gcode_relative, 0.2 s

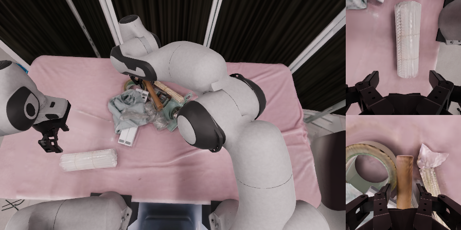R 572 151 54, -19 -11 -98, 50 -86 0, 44. L 239 411 175, -29 -5 -96, -94 -16 29, 85. Camera 89 4 855, 38 1 -93, 6 -100 1

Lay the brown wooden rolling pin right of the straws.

T1 G91 G1 X-0.3 Y0.2 Z-0.6 A0.0 B0.0 C0.0 S39.7
T2 G91 G1 X0.4 Y0.1 Z0.0 A0.0 B0.0 C0.0 S84.8
